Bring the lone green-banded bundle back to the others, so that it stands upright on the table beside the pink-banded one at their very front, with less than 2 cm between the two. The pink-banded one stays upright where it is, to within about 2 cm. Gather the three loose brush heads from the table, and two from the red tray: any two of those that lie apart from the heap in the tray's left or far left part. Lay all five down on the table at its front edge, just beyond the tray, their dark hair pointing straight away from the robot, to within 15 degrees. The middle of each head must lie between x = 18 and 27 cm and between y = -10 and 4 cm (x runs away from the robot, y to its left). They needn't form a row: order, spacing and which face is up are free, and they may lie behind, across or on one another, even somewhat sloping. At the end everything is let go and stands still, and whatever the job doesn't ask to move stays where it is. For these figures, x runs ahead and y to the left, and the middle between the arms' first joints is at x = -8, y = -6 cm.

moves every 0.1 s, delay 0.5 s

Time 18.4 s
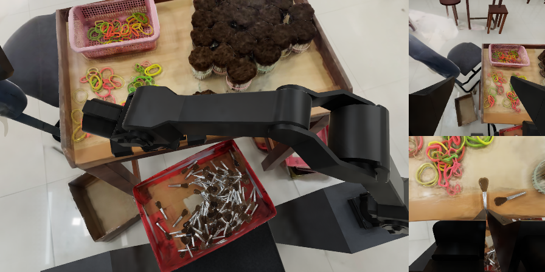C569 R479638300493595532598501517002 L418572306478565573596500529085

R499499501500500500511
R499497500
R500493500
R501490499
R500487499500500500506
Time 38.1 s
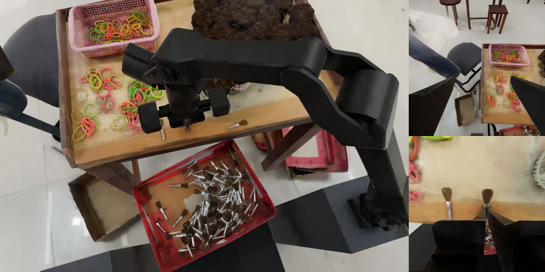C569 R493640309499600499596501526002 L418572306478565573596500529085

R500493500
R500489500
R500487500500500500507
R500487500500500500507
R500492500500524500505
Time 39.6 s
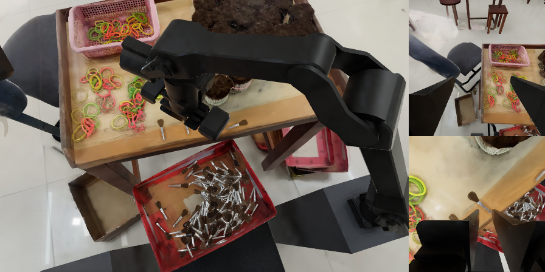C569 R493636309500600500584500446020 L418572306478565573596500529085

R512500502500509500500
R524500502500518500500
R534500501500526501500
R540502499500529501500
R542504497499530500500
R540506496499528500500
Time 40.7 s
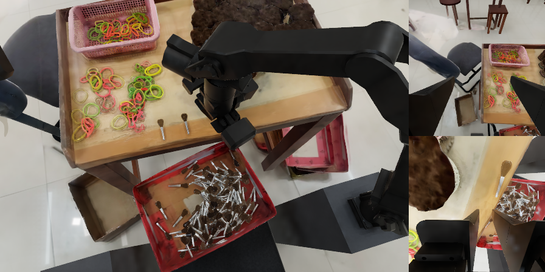C569 R512637309500600500551500414020 L418572306478565573596500529085

hold
hold
R501502502
R502505503
R504508503500499500500
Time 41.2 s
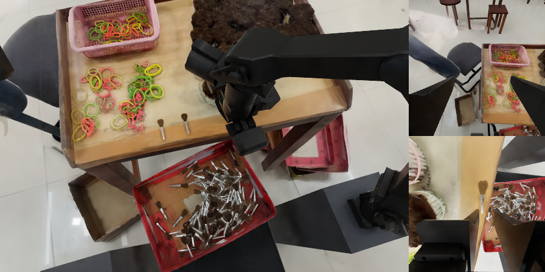C569 R519638307499600500536500407020 L418572306478565573596500529085

R504508503
R503508503
R502509502
R501506501
R500504500
R500503500
R500504500
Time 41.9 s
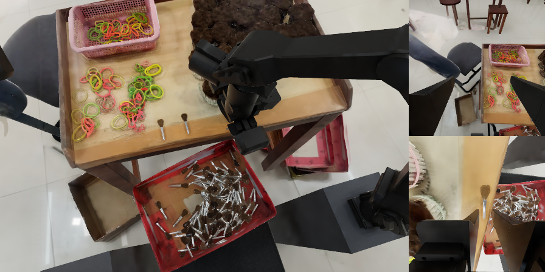C569 R521640309499600500536500407020 L418572306478565573596500529085

R501503500
R500502500500499500480
R500502499500499500480
R500502501500500499492
hold
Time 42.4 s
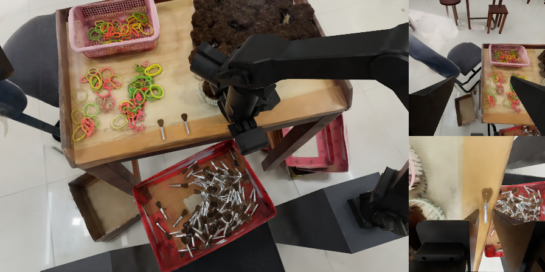C569 R521643309499600500536501407020 L418572306478565573596500529085

hold
hold
R501499500
R501495500
R499492499
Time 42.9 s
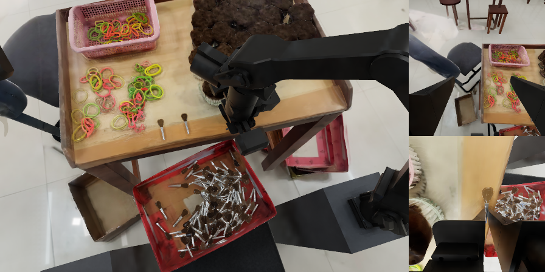C569 R521643309499600500537500407002 L418572306478565573596500529085

R497489499
R496487499
R496487499
R497492499501476500498
R499498500501453500498
R500500500501441499498
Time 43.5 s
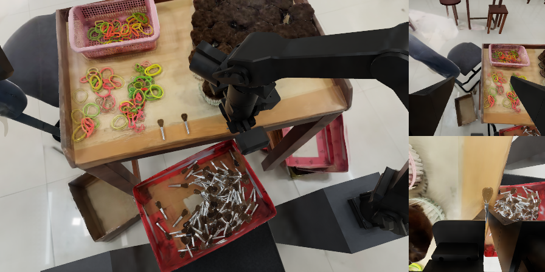C569 R521641309500600499537500407002 L418572306478565573596500529085

R500499500501441499498
R500500500501465499498
R500499500501487500498
hold
hold
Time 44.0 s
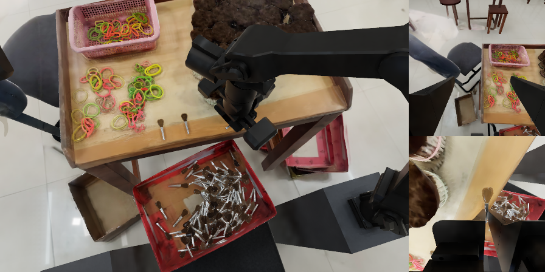C569 R519638308499600500571501430002 L418572306478565573596500529085

hold
hold
R497499501500498500498
R488499502500491500498
R478498504500482500498
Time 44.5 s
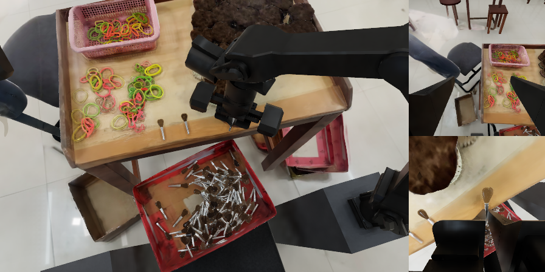C569 R520638308499600500593501464002 L418572306478565573596500529085

R470498504500475500498
R466499504500472500498
R465500502501471500498
R469501500501473500498
R475502500500477499498
R485502500500486499498
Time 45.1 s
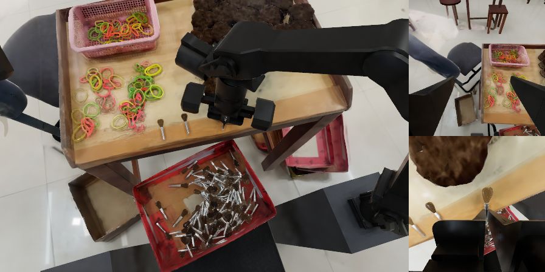C569 R514637310499600500598501480002 L418572306478565573596500529085

R494501500500494499498
hold
hold
hold
hold
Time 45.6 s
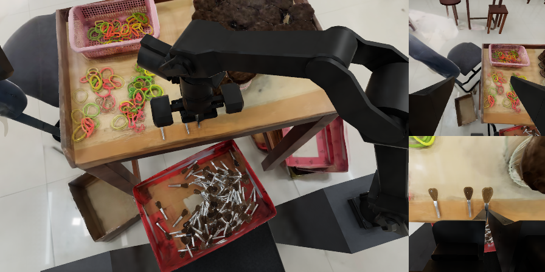C569 R499637310499600500597501524002 L418572306478565573596500529085

R500505500
R500508500
R501510499
R500506500
R500504500
R500504500
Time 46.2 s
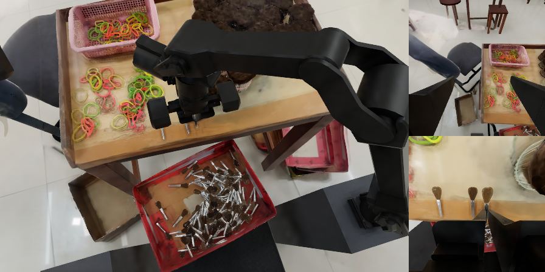C569 R498638310499600500596501526002 L418572306478565573596500529085

R500504500500500500514
R500503500500500500512
R500500500500500500510
R500498500
R500493500
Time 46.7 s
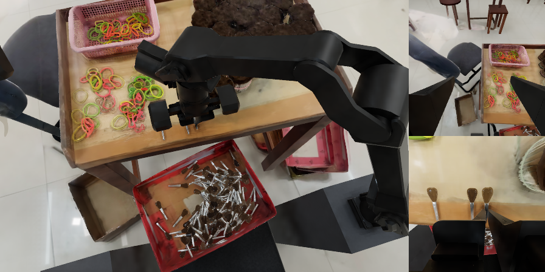C569 R498641310499600500596501526002 L418572306478565573596500529085

R500490500
R500487500500500500507
R500486500500500500507
R500491500500500500505
R500497500
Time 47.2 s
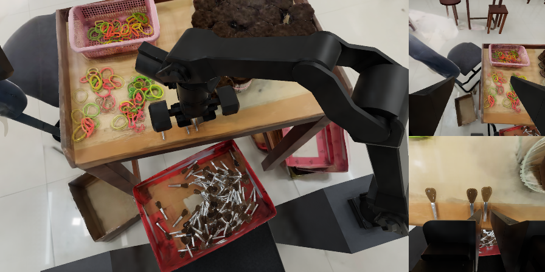C569 R498641310499600500596501526012 L418572306478565573596500529085

hold
hold
hold
hold
R492503482500497501500
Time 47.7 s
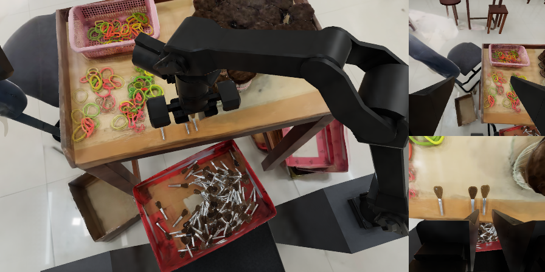C569 R498636310500600500596501526019 L418572306478565573596500529085

R478509441500489501500
R472515407500482500500
R481514418500484500500
R494507462500492500500
R499501493
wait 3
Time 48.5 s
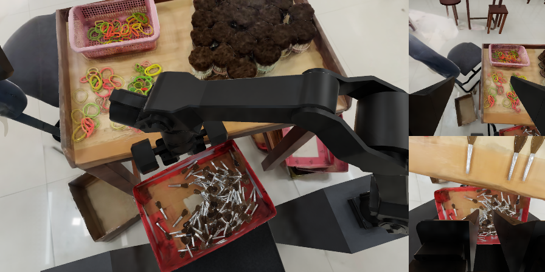C569 R491640286499600500591501542019 L418572306478565573596500529085

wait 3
R495509495
R482533479499498499500
R470560460499495499500
R469576447500493500500
R477573449500493501500
R488552463500496500500
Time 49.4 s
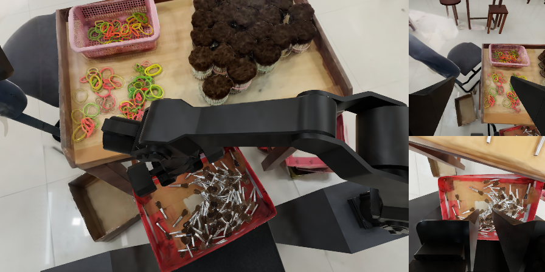C569 R490641280499600500589501546019 L418572306478565573596500529085

R494522485
R498504497
hold
hold
hold
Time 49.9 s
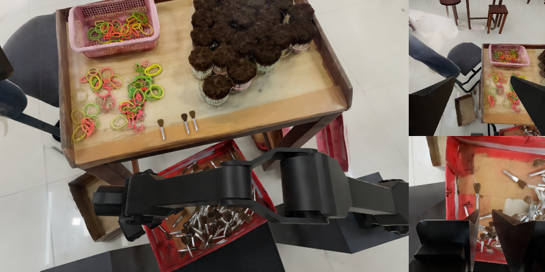C569 R479671260500600500584501554019 L418572306478565573596500529085

hold
R498503502500499501500
R495507505500498501500
R495509506
R496509506500498499500
R497505504
R498506502
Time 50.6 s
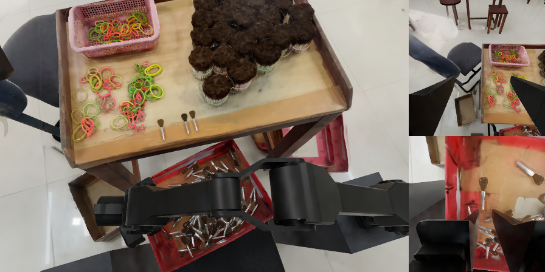C569 R478675258500600500584500554019 L418572306478565573596500529085

R499507502
R499505501
R499504500
R500504500
R501503500
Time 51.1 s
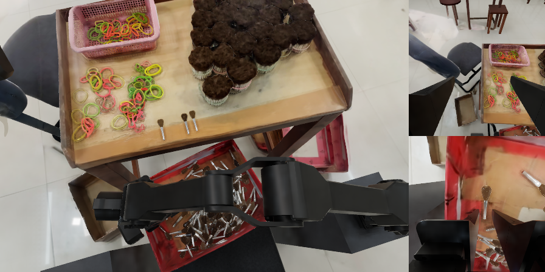C569 R476678260500600500583500556019 L418572306478565573596500529085

R500502500
R501501500500500500480
R501501500500500500480
R501501501500500500493
R501502500
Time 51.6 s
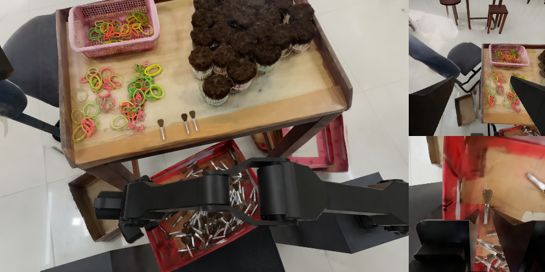C569 R476680261500600500583500556019 L418572306478565573596500529085

hold
hold
R501498501
R501495501
R501491499
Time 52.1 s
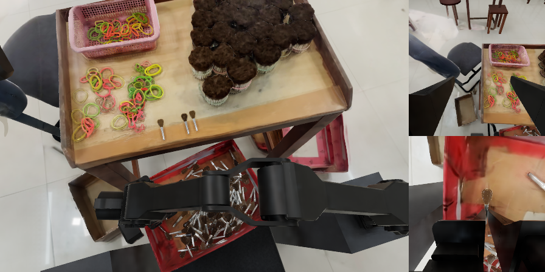C569 R476680261499600499583501556002 L418572306478565573596500529085

R501488497
R501487496
R502488496
R501492497
R500497499
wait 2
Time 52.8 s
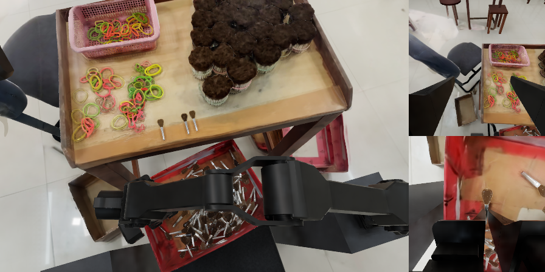C569 R477677260500600499583501556002 L418572306478565573596500529085

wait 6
R499488506500501500498
R502459521500504500498
R507427538500506500498
R517410546500507500498
R523416541500507500498
R520443526500505500498
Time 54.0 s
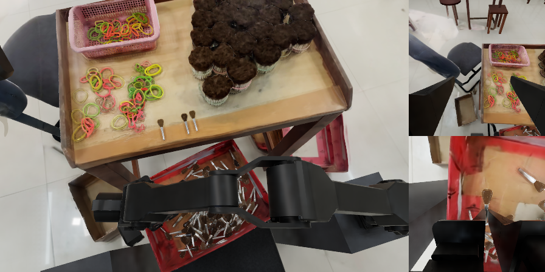C569 R477675260499600499583501556002 L418572306478565573596500529085

R510477510
R503496502
hold
hold
hold
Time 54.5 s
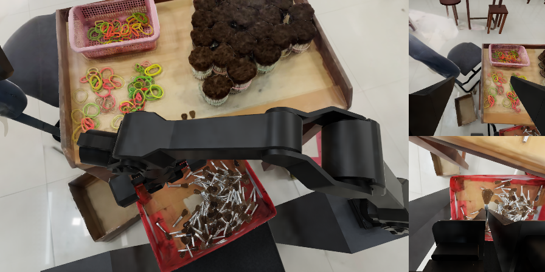C569 R483640277499600500588501547002 L418572306478565573596500529085

R501501517500504500498
R505502557500512500498
R512503590500519500498
R515503580500517500498
R509501538500508500498
R501500506
R499500498
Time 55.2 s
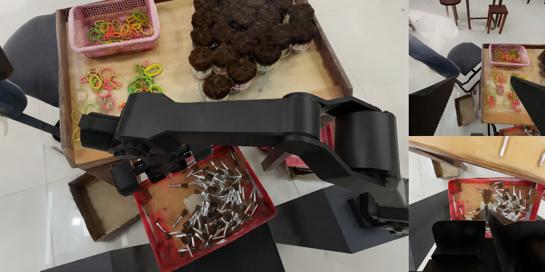C569 R484636283499600499590501543002 L418572306478565573596500529085

hold
hold
hold
hold
R500504500
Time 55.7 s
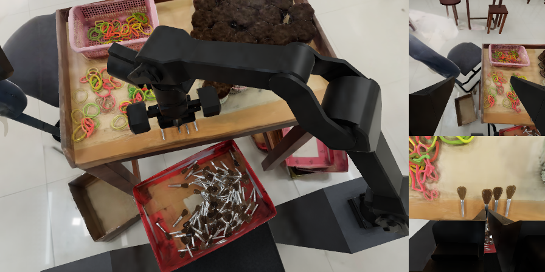C569 R488637307499600500597501526002 L418572306478565573596500529085

R500508500
R500509500
R500506500
R499504500
R500505500
R501504500500500500514
R500503500500500500512
R500499501500500500510
